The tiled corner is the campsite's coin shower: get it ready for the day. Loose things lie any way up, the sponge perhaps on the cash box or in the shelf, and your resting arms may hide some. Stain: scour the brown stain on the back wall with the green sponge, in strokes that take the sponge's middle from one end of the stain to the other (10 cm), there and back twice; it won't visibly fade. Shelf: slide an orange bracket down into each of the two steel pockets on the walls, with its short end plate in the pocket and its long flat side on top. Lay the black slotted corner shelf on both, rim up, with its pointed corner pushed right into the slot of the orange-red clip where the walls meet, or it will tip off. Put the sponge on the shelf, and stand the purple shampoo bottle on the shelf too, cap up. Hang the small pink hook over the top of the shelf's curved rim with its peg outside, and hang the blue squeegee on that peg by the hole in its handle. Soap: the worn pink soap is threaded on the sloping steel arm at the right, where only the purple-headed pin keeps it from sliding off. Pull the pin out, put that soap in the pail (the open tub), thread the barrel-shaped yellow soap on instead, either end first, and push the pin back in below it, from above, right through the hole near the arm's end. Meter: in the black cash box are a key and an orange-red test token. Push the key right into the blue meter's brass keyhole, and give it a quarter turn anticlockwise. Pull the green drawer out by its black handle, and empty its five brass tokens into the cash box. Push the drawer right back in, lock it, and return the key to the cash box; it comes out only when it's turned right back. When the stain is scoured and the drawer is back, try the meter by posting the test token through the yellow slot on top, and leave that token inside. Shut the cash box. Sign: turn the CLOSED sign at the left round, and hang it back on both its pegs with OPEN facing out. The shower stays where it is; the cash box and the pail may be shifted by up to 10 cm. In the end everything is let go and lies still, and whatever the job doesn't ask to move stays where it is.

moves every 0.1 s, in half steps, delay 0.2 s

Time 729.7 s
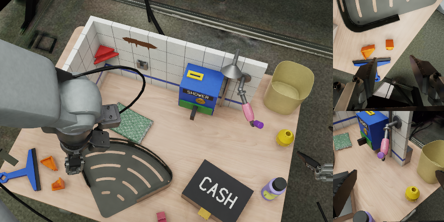C564 R580686319448550569580499560101e633657177 L440710308469595492525500403043e428556293

L455620493493506527500
L475574493494502515500
L494526497e522528518
Le512500503
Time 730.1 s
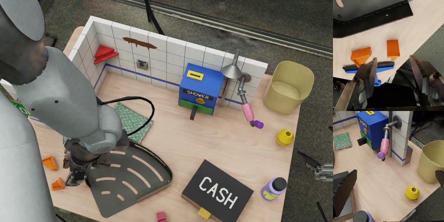C564 R580686319448550569580499560101e633657177 L431732307452587490522500402043e444576314

hold
hold
hold
hold
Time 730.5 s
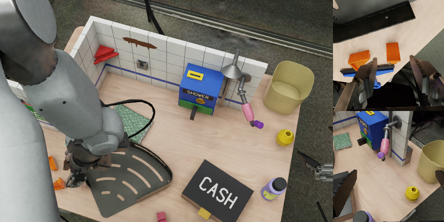C564 R580686319448550569580499560101e633657177 L431734307452587489522500402043e447579316

L491514495
L483526494
L477528493500498502500e540520515
L481522496e558514515
L484508502
L488508499
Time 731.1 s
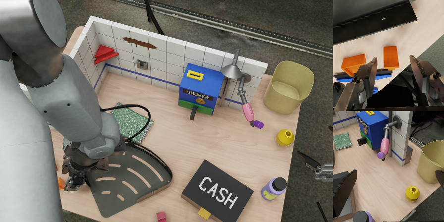C564 R580686319448550569580499560101e633657177 L429739306452587488523500403043e450582318

L492512499e547510509
L492514499e559512509
L486510500
L487512495
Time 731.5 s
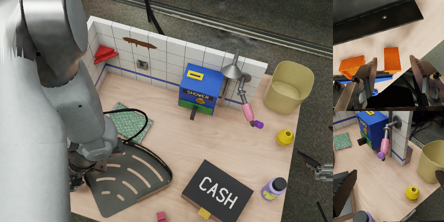C564 R580686319448550569580499560101e633657177 L427741306452587489523500403043e457583319

L492512497e519514504
L496508500500500500460e519508504
L496502500500502502460
L498500498500500500468
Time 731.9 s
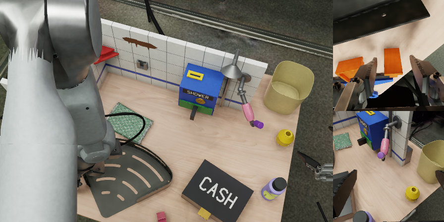C564 R580686319448550569580499560101e633657177 L425743305452587489523500403038e462586320

L500500498500500500479
L500500500500500500479
L500500500500500500479
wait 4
L500472502
L502442504502500498490
L524430537516490486490
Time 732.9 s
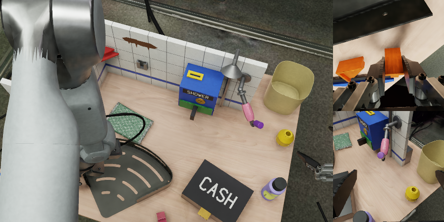C564 R580686319448550569580499560101e633657177 L425742305451587489523500403022e462584320

L546434567529480476490
L559438590539474469490
L565442595540472465490
L566446597540472463490
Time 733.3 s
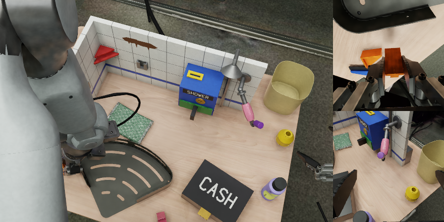C564 R580686319448550569580499560101e633657177 L432730315463593497533510406022e455569312

L566450599542474463490
L565454595542474461490e397488450
L567456593540474459490e392508456
L571460592539474457490
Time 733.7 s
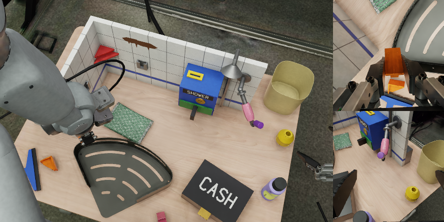C564 R580686319448550569580499560101e633657177 L446720336487597522555525420022e439559301

L569462595541476457490
L567468589539476457490
L567472587537476457490
L565476587535476456490e433594510
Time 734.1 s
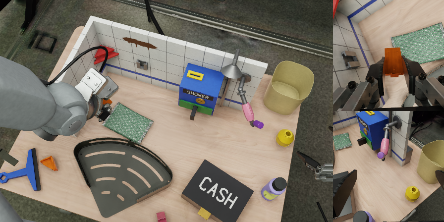C564 R580686319448550569580499560101e633657177 L462710358512584553579524444022e418567296

L562482585535476456490e446606518
L560484586535476454490
L564488583535478454490
L536498548519488474490
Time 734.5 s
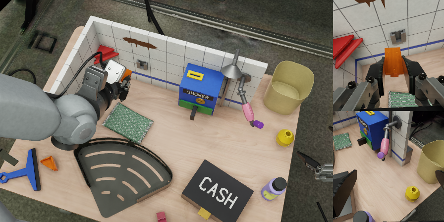C564 R580686319448550569580499560101e633657177 L475705377525560576593508464022e409584299

L511510509e490534501
Le483514492
hold
hold
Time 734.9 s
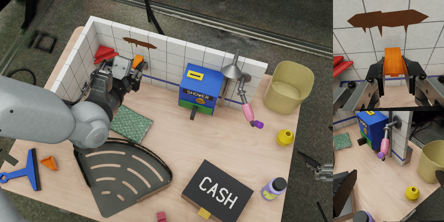C564 R580686319448550569580499560101e633657177 L480704382527550582595500469022e409594303

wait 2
L503504506
L503506510
L505506509e485522494
L505508509e481528490
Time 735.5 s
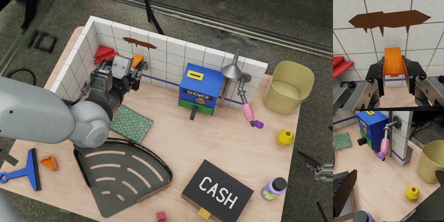C564 R580686319448550569580499560101e633657177 L480705383527550582595500469022e408595303

L501510510
L501504506
L502506504
L502510504e489524495
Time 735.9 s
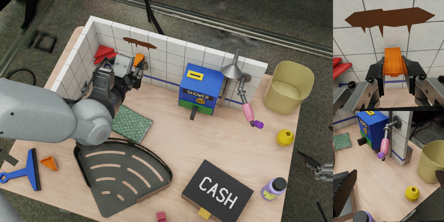C564 R580686319448550569580499560101e633657177 L480706385527550582595500469022e406600302

L502516502e485528494
L498516500
L500510500
L500510498
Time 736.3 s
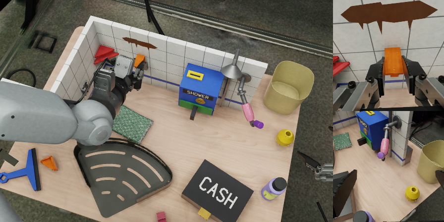C564 R580686319448550569580499560101e633657177 L480708386527550582595500469022e405602302

L502514498e491520495
L500514498e489522491
L498512498
L500514498
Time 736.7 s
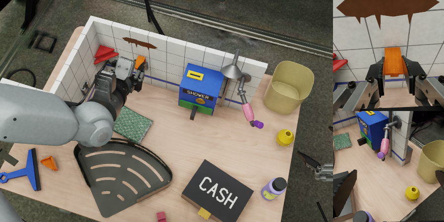C564 R580686319448550569580499560101e633657177 L481710386527550582595500469022e405605302

L500512498
L500514498e494518497
L500516498e493522495
L500514498
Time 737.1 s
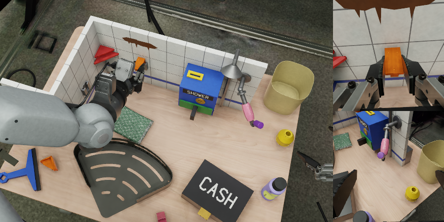C564 R580686319448550569580499560101e633657177 L481712386527550582595500469022e405607302

L500514498
L500516498
L500512498
L500506498e493512493
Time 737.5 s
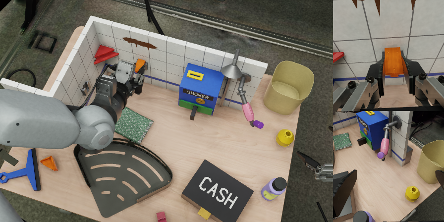C564 R580686319448550569580499560101e633657177 L480715386527549583595500469022e404610302

L500506496e491510493
L500500500
hold
hold
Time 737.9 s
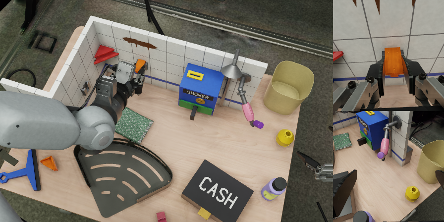C564 R580686319448550569580499560101e633657177 L481715386527549583595499469022e404611301

hold
hold
L500502498500500500514
L500502498500500500512
L500502500500500500510
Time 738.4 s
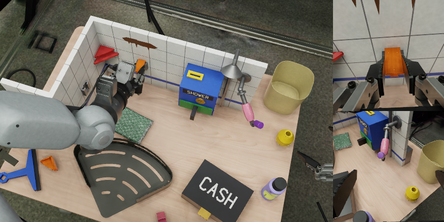C564 R580686319448550569580499560101e633657177 L481715386527550583595500469022e404611301

hold
hold
hold
hold
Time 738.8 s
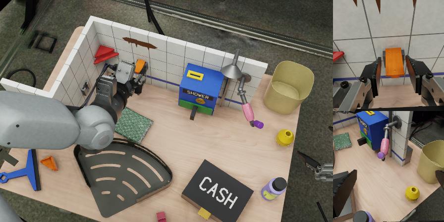C564 R580686319448550569580499560101e633657177 L480715386527549583595500469032e402611300

L493486475
L484472451
L490478417498504504532
L500488393499508510532
L520518377496514521522
L532540375497516527506
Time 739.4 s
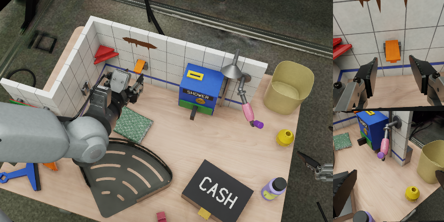C564 R580686319448550569580499560101e633657177 L478711372527550583594505466058e399610296

L540548373497522527500e528522531
L535554367493524525500e528526529
L527550368492528521500
L527544368494532517500
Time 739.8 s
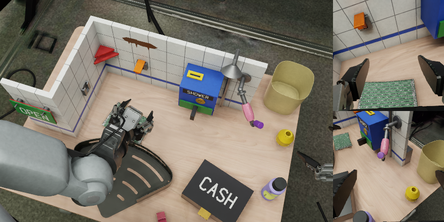C564 R580686319448550569580499560101e633657177 L483718351527554579587521456064e400611298

L513540366493538513500
L510534362493546509500
L477524372493552505500
L458512382490558501500
